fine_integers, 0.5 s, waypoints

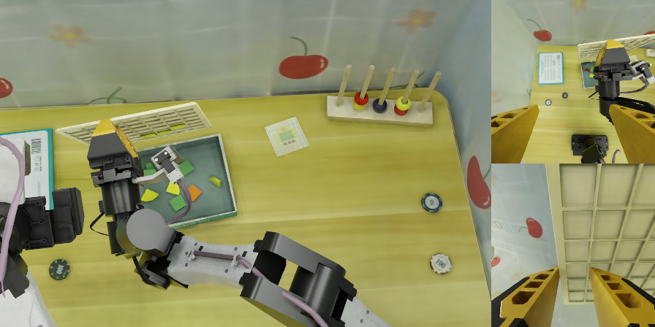R 392 221 266, 96 8 27, 27 -9 -96, 39. L 243 314 356, 57 0 -82, 1 -100 0, 94. Camera -55 58 1110, 40 -4 -92, -10 -99 0
39208,22133,26551,-11035,9105,-13444,3882,24293,31448,35559,29957,157,9443,9400

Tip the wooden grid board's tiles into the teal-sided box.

39925,26770,25433,-13855,6419,-17370,0,24293,31448,35559,29955,144,9455,9400
